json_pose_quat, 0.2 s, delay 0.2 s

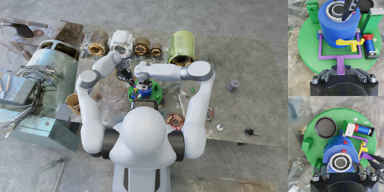R 511 -7 151, 25 -6 -97, 25 97 0, 61. L 567 90 63, -25 -44 -86, -87 49 0, 18. Camera -170 2 1291, 46 0 -89, 2 -100 1
{"right": {"position": [0.511, -0.007, 0.151], "rotation": [0.127, 0.126, 0.984, -0.016], "gripper": 0.061}, "left": {"position": [0.567, 0.090, 0.063], "rotation": [0.225, 0.487, -0.834, 0.130], "gripper": 0.018}}

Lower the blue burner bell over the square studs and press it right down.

{"right": {"position": [0.509, -0.007, 0.147], "rotation": [0.124, 0.126, 0.984, -0.016], "gripper": 0.021}, "left": {"position": [0.562, 0.080, 0.065], "rotation": [0.224, 0.487, -0.834, 0.131], "gripper": 0.000}}
